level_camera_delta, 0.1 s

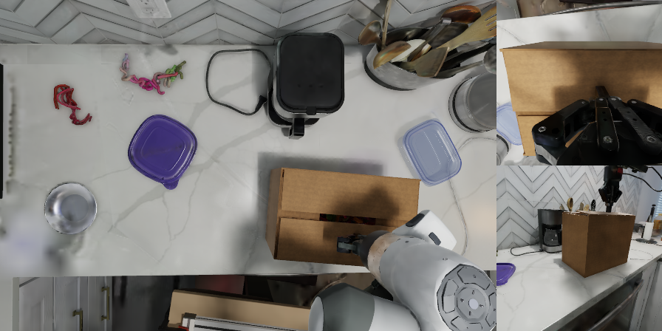R 239 701 -127, 2 100 0, -100 2 8, 0. Camera 967, 3 100 3, 100 -3 0

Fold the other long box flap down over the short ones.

R500509508500501503500
